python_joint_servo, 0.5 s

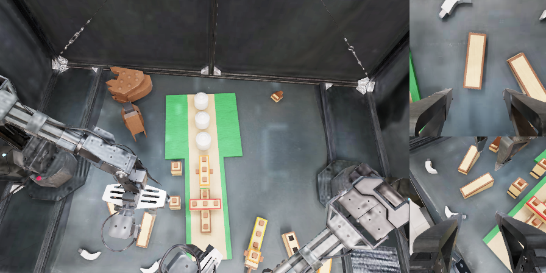R joints 42 35 -15 -58 67 98, -235 51 122, 46 66 -60, 82 -57 1, 47. L joints -13 0 29 -15 60 85, -128 158 96, -25 1 -97, 3 100 0, 59. Camera -260 -17 867, 44 2 -90, 8 -100 1
right.servo_j([0.740, 0.606, -0.270, -1.016, 1.178, 1.714])
right.gripper.move(0.047)
left.servo_j([-0.226, -0.006, 0.498, -0.262, 1.039, 1.475])
left.gripper.move(0.059)

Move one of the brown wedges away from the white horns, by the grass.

right.servo_j([0.730, 0.615, -0.287, -1.035, 1.190, 1.720])
right.gripper.move(0.048)
left.servo_j([-0.223, 0.061, 0.490, -0.275, 1.005, 1.598])
left.gripper.move(0.060)
